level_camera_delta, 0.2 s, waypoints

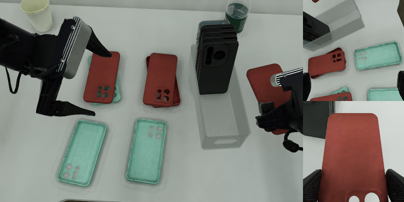R 257 544 310, -3 74 67, 97 -13 19, 72. L -94 440 291, 65 76 9, -22 31 -93, 98. Camera 691, 0 86 50, 100 0 0

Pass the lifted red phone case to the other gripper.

R396486474502452487489 L552535530508529516501
